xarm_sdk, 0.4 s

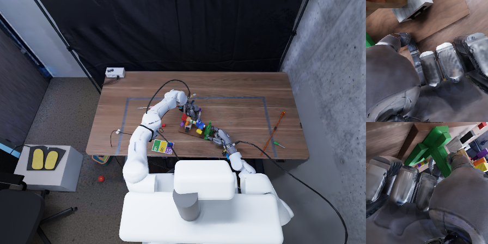R 441 -97 59, 32 81 -48, -93 37 1, 15, tips -48 -153 236, -46 -176 237, -25 -147 137, -3 -149 133, 15 -155 126. L 544 -24 24, -67 0 -74, 73 -16 -66, 0, tips -60 166 218, -65 171 223, -35 153 129, -16 156 127, 5 164 120. Camera -160 41 1321, 48 2 -88, -1 -100 -2
right.set_servo_cartesian([440.7, -97.4, 59.4, 179.4, 61.3, -112.4])
right.set_gripper_position(136)
right.move_thumb(-48.1, -153.0, 236.1)
right.move_index(-45.9, -176.3, 236.7)
right.move_middle(-24.6, -146.6, 136.6)
right.move_ring(-3.2, -148.6, 133.4)
right.move_little(15.0, -154.6, 125.9)
left.set_servo_cartesian([543.9, -23.8, 24.1, -138.4, 6.0, 83.1])
left.set_gripper_position(0)
left.move_thumb(-59.6, 165.9, 217.7)
left.move_index(-65.2, 170.9, 222.8)
left.move_middle(-34.5, 152.9, 128.6)
left.move_ring(-15.7, 155.8, 126.7)
left.move_little(5.2, 163.9, 119.7)

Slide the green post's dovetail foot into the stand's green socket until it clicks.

right.set_servo_cartesian([450.1, -99.8, 60.4, 179.5, 61.4, -112.2])
right.set_gripper_position(0)
right.move_thumb(-48.1, -152.8, 236.2)
left.set_servo_cartesian([541.1, -22.9, 22.1, -138.0, 5.8, 83.0])
left.move_thumb(-59.7, 165.9, 217.7)
left.move_index(-65.2, 170.8, 222.8)
left.move_ring(-15.7, 155.6, 126.9)
